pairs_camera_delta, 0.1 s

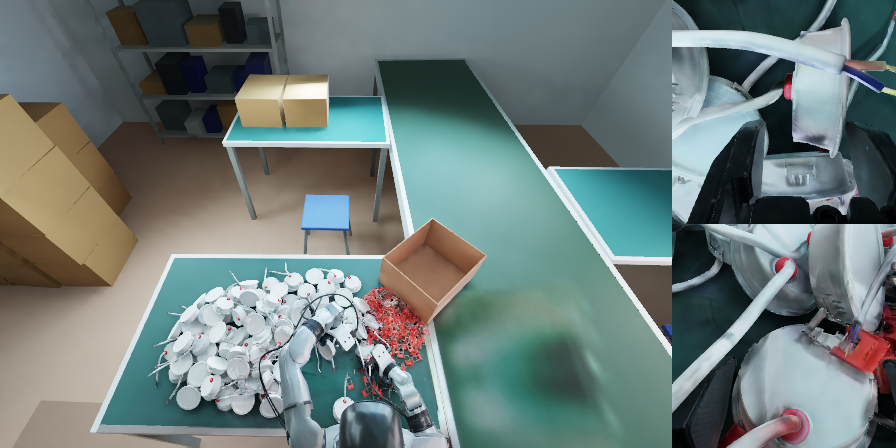R 106 439 1025, -57 -25 79, 76 -51 39, 74. L -30 401 1011, -15 77 62, -69 37 -62, 40. Camera 1085, -1 -65 -76

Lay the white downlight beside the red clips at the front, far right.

R: position x=-1 y=+4 z=+4 rotation rx=-1.4 ry=+0.5 rz=+0.5 grip=-24 | L: position x=-4 y=+4 z=+2 rotation rx=-0.4 ry=-1.1 rz=+0.2 grip=-29
